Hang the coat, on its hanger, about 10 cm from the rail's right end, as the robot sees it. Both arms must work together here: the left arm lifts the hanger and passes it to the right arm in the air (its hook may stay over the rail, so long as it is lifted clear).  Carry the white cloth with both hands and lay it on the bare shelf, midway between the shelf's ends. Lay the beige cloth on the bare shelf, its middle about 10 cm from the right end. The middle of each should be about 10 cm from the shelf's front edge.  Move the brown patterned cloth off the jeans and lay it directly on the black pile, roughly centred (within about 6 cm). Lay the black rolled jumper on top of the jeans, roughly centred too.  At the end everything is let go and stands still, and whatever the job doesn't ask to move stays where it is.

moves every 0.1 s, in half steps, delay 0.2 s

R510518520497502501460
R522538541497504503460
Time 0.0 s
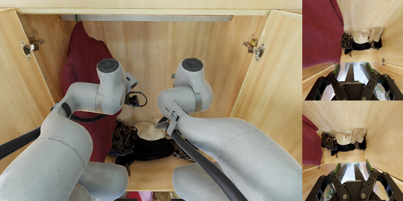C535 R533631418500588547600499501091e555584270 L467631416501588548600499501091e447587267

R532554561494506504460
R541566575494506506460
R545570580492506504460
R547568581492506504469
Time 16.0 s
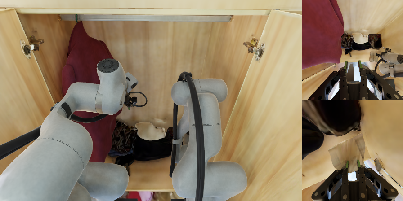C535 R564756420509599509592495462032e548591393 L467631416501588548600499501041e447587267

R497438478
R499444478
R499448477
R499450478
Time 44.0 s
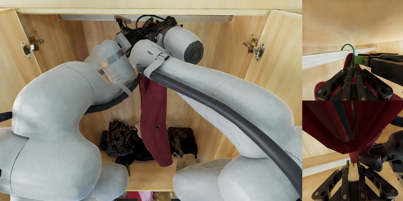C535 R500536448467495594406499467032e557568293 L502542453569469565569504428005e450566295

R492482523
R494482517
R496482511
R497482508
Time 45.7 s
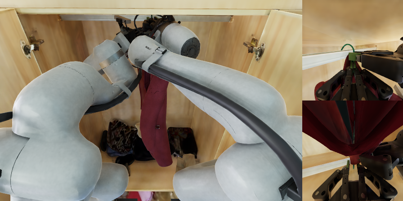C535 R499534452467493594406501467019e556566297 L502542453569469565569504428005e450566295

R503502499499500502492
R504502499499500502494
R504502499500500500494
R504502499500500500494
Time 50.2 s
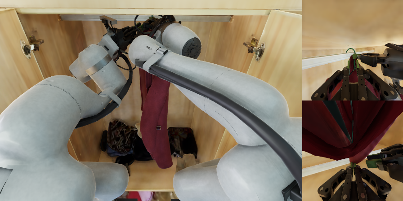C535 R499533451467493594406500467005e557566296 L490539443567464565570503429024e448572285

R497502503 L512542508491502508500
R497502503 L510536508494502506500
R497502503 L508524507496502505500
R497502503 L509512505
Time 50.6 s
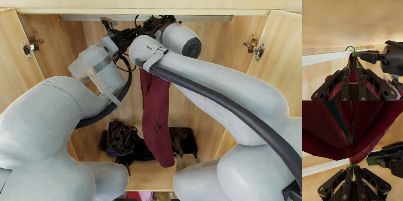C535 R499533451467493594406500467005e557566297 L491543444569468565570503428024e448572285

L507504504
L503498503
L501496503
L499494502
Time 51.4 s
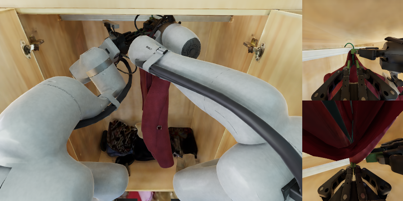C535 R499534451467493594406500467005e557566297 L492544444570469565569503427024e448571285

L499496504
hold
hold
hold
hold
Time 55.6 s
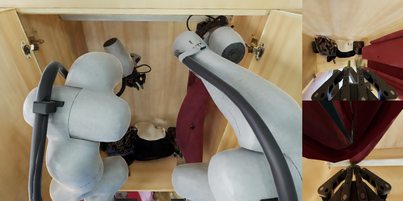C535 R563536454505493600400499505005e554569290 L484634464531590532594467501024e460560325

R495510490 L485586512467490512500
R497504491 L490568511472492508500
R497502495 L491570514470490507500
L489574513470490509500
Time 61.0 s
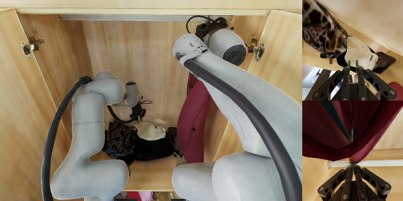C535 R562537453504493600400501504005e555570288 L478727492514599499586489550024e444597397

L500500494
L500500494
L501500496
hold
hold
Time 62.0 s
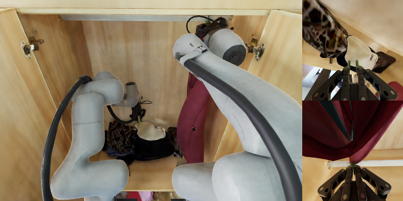C535 R562537453504493600400501504006e555570288 L478727491514599498586489550024e444597397

R497510501499500502508
R495514503
R495516503
R496514501
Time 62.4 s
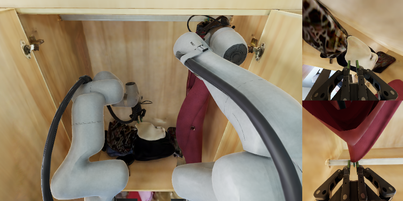C535 R563536453504492600400500504024e555570288 L478727491514599498586489550024e444597397

R496512501
R494510498
R495506496
R495502496
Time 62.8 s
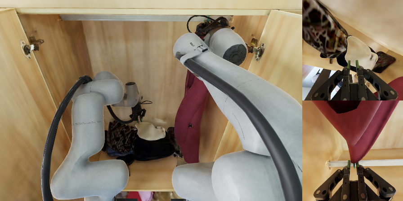C535 R563538454504493600400500504024e555570289 L478727491514599498586489550024e444597397

R495500496
R497498497
R497498465
R498498436
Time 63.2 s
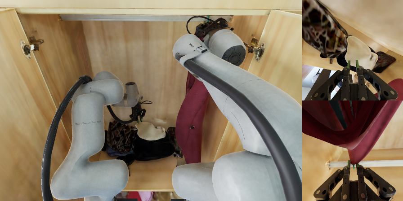C535 R562538454504493600400500504024e555570288 L478727491514599498586489550024e444597397

R498498411
R484502396499498497500
R468506393496494499500
R458510398494492498500
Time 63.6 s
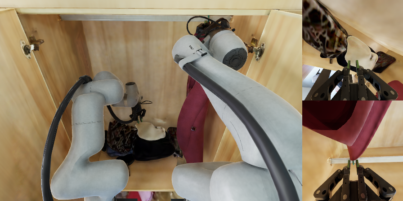C535 R562536446505491599400499505024e552574282 L478727491514599498586489550024e444597397

R439512417494486498500
R427514434494482498500
R418514450494478498500
R411512464494476498500
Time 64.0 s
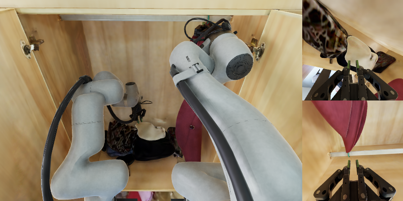C535 R553535433499491600400500499024e547583271 L478727491514599498586489550024e444597397

R403510474494474500500
R399506479494474500500
R398506483494474500500
R398504483494474500500
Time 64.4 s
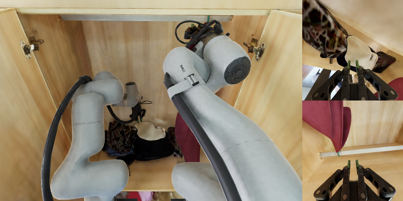C535 R540536429488492599401500488024e549588267 L478727491514599498586489550024e444597397

R398502483494474498500
R398498483494474498500
R396494483496474499500e517494506
R402492484496474501500
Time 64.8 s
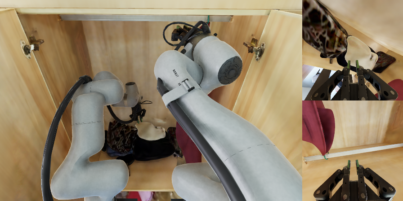C535 R525538427477494597403501477024e553588266 L478727491514599498586489550024e444597397

R425490492496480499500
R435488498497482495500
R444488503497484495500
R446488503497486495500
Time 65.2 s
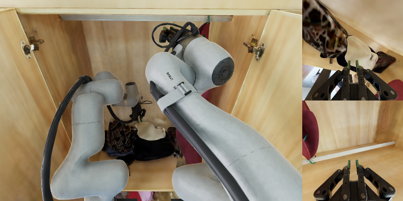C535 R512538423467494594406498467024e556588267 L478727491514599498586489550024e444597397

R450488505497486495500
R458488505498488493500
R464488507498490493500
R468488506498492493500
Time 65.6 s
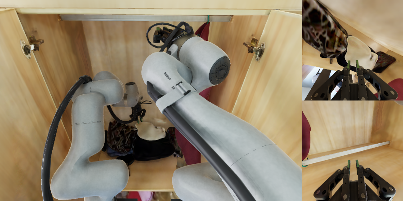C535 R507538423462495593407498462024e558587268 L478727491514599498586489550024e444597397

R468488506499492496500
R468488506499492496500
R468488506499490496500
R477486507499492496500
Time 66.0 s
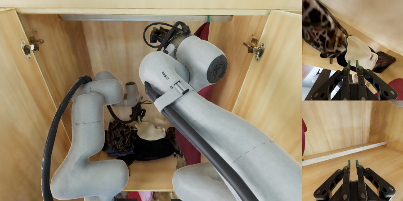C535 R504538422461495592408498461024e559586268 L478727491514599498586489550024e444597397

R483486507499494496500e496486511
R491486510500496494500
R492486510500496494500
R491488510500496494500
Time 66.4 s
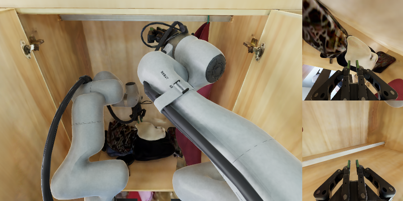C535 R502538422459496591409498459024e559586269 L478727491514599498586489550024e444597397

R492488510500496494500
R493490508
R497492508
R503496505
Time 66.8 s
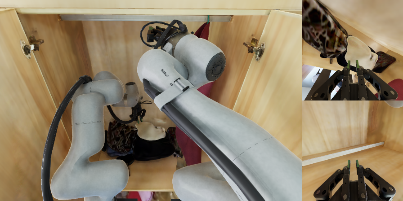C535 R500537423458496590409500457024e559585270 L478727491514599498586489550024e444597397

R505498504
R504500501
hold
hold
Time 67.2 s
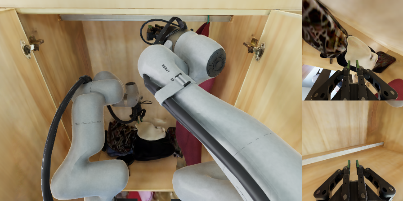C535 R500536423457497590410500457024e559584271 L478727491514599498586489550024e444597397

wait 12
R502504501e498502499
R501508511499500497500e501494504
R498518525497500491500e501484515
R496530545496498482500e504472531
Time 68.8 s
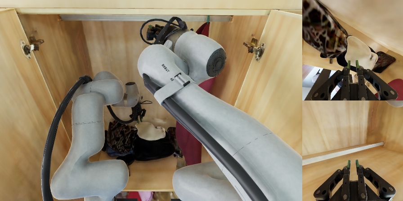C535 R500536424457497590410500457024e559584271 L478727491514599498586489550024e444597397

R494546568494496473500e509456549
R493558590494494466500e511442569
R489570610492492460500e515430589
R478580623492486453500e515420608
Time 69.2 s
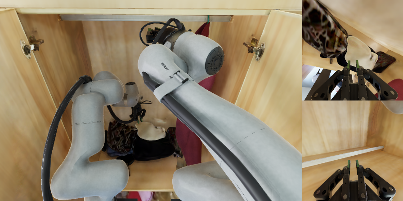C535 R500542429457503590410507457024e558581274 L478727491514599498586489550024e444597397

R470594635492482449500e515416625
R465612644494478443500e510416640
R460630651493476439500e503420655
R457650654492474434500e493426666
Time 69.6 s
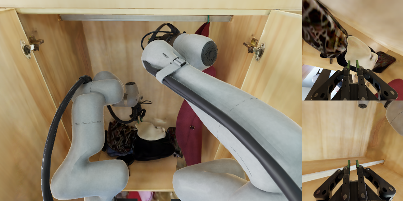C535 R500557445454518587417525451024e559572286 L478727491514599498586489550024e444597397

R455670654494470430500e485434674
R457690650493464426500e473446683
R457708644494460422500e463458688
R461724637495456420500e454472691
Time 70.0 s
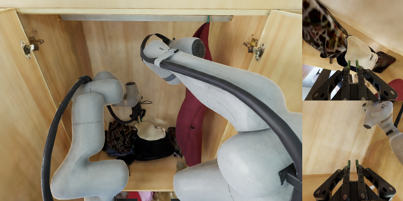C535 R496586467453541578439549438024e556563309 L478727491514599498586489550024e444597397

R464740627495452418500e443488692
R469752614496446417500e433502689
R476760599496442417500e424518684
R482764585496438417500e416532677
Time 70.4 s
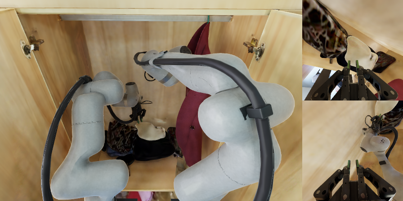C535 R495616481456560567470561427024e551560330 L478727491514599498586489550024e444597397

R492766569495434418500e411546667
R503762556493432420500e408558657
R511754544492428422500e404570643
R521742532492428423500e402578630
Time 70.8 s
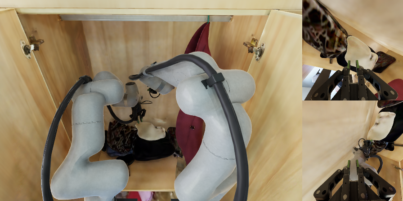C535 R496656489465578552516560421024e541564352 L478727491514599498586489550024e444597397

R529728522492426428500e403584615
R535714514491426432500e405588601
R540696507490428436500e410590588
R541676503490430440500e417590574
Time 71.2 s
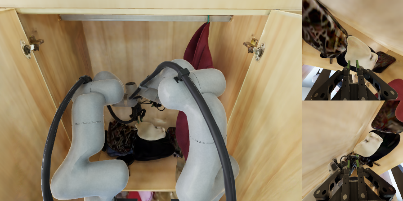C535 R503690490479590537558542430024e530573369 L478727491514599498586489550024e444597397

R542654501491434444500e423586561
R538632500491440451500e429580548
R534610501491446457500e437572538
R527586501492452461500e446562529
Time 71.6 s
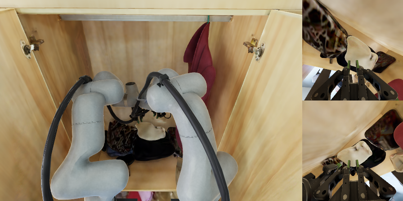C535 R511715488493596527583520448024e521584379 L478727491514599498586489550024e444597397

R520564502494458468500e456552519
R511542506497468476500e465538511
R500524506499476483500e473526506
R494510506500480487500
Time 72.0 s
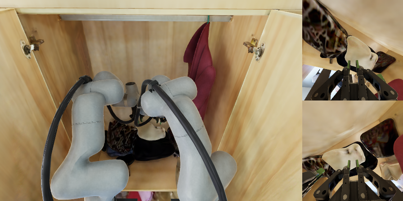C535 R516726487502598522592507461024e516591383 L478727491514599498586489550024e444597397

R489504507501484490500
R490502505501484490500
R491502503501486490500
R491504503501486490500
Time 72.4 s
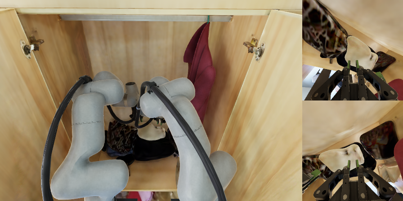C535 R517727488502598522593506463024e515592384 L478727491514599498586489550024e444597397

R491504503501488492500
R493506502500492494500
R499504502
R503502503
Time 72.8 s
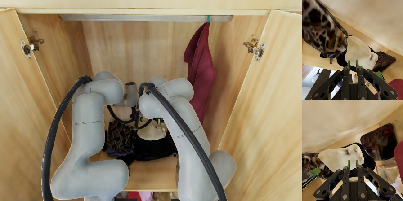C535 R515727488505597522595502468024e514593383 L478727491514599498586489550024e444597397

R504500501
hold
hold
hold
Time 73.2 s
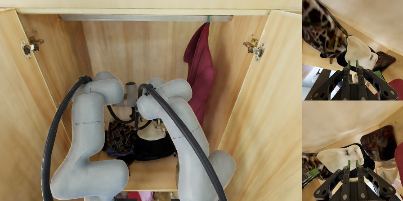C535 R516728488506597522595501469024e513594384 L478727491514599498586489550024e444598398

hold
R496520499 L498522499
R494542500499498502500 L496544501
R494562500 L496566501502502501500
R492574504501496503500 L494576506
R494558511 L496560511506504502500
R496552513506498502500 L497552516506504502500
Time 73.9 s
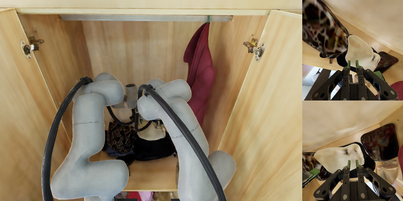C535 R515733487506598520595500470024e513596385 L478734490514599496586490551024e444600399

R495546515506500502500 L496544518506504500500
R493542515507500504500 L494540517508504501500
R493532515507502504500 L492530516508504501500
R496528513507502504500 L493528515506504500500
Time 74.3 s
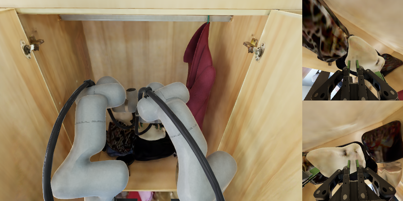C535 R515740487507598519596499472024e512601388 L478741490515599496586490551024e444605402

R496524511507502504500 L496524513506504502500
R494524511507502504500 L496524513506504502500
R494524511507502504500 L496524513506504502500
R496526511505502504500 L496526513506504500500
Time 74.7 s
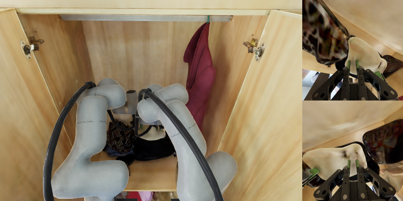C535 R515744487506598520596499472024e512603390 L478744490514599496586490550024e445607403

R497528509505502504500 L496530513506504500500
R497528509506502502500 L496528511506504500500
R495528509506502502500 L496526511506504500500
R496526507506502502500 L497526509506504500500
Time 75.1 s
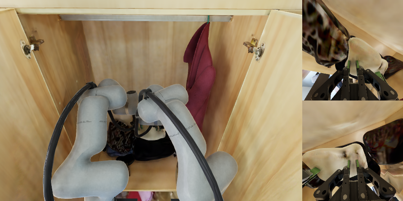C535 R515744487506598520596500471024e512604390 L478745490514599496586490550024e445608403

R496524507506502502500 L497524509506504500500
R496524507506502502500 L497524509506504500500
R496524507506502502500 L497524509506504500500
R496524507506502502500 L497524509506502500500
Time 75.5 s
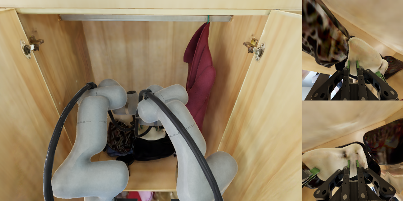C535 R515745487506598520596500472024e512604391 L478746490514599496586490550024e445608403

R496524507506502502500 L497524509506502500500
R496524507506502502500 L497524509506502500500
R496524507506502502500 L497524509506502500500
R496524507506502502500 L497524509506502500500
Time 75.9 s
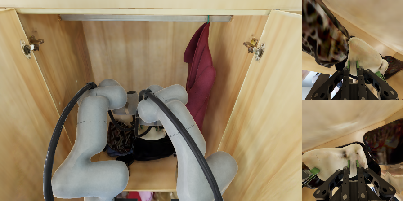C535 R515745487506598520596500472024e512605391 L478746491514599496586490550024e445608403

R496524507505502504500 L497524509506502500500
R496524507505502504500 L497524509506502500500
R496522507505502504500 L497524509506502500500
R496522507506502502500 L497524509506502500500
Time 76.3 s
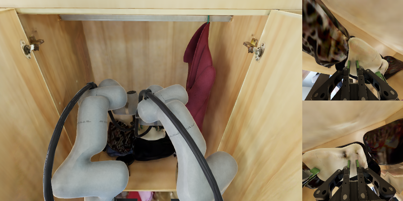C535 R515745487506598520596500472024e512605391 L478746491514599496586490550024e445608403

R496522505506502502500 L497524509506502500500
R496522505506502502500 L497524509506502500500
R496522505506502502500 L497524509506502500500
R496522505506502502500 L497522509506502500500
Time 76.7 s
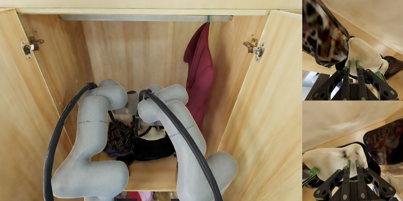C535 R515745488506598520596500472024e512605391 L478746491514599496586490550024e445608403

R496522505506502502476 L497522509507502498476
R496522505506502502476 L497524509507502498476
R496522505506502502479 L497524508506502500479
R497524501506502502490 L496524505504502499488
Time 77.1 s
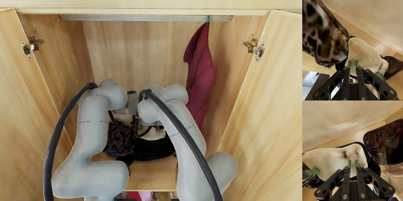C535 R515745488506598520596500472010e512605391 L478746491514599496586490550011e446609403

R499524502506502502490 L496524505504502499490
R499522502504502501490 L496520505504502499490
R499518502 L496518505504502499491
R499516502 L496516505
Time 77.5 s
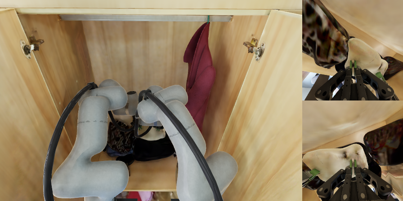C535 R515746488506598521596500471010e512605391 L478747491514599497586490550010e446609404

R499516502 L496514505
R497516501 L496514505
R497516501 L496514505
R497516501 L496514505
R497516501 L496514505
R497516501 L496514505
R497516501 L496514505
R497516501 L496514505
R497516501 L496514505
R497516501 L496514505
